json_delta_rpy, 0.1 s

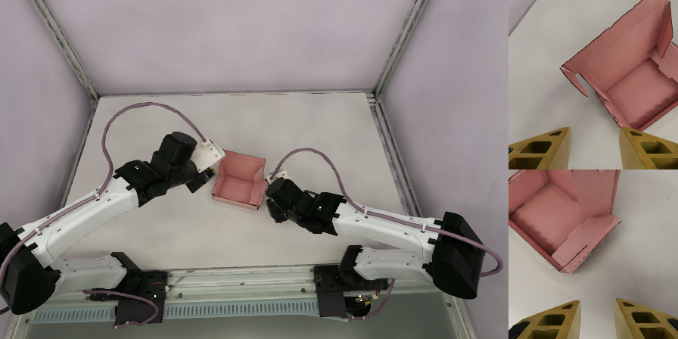R 202 -108 115, 59 27 -76, 42 -91 1, 20. L 273 87 201, 60 -39 -70, -75 -58 -32, 30. Camera -179 -23 900, 53 -3 -85, -4 -100 1

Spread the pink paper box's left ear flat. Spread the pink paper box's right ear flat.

{"right": {"position": {"x": -0.1, "y": 2.9, "z": 1.1}, "rotation": {"roll": -1.1, "pitch": -1.3, "yaw": -2.2}, "grip": 0.28}, "left": {"position": {"x": -0.2, "y": 1.4, "z": -4.9}, "rotation": {"roll": -3.5, "pitch": -0.4, "yaw": 1.7}, "grip": 0.33}}
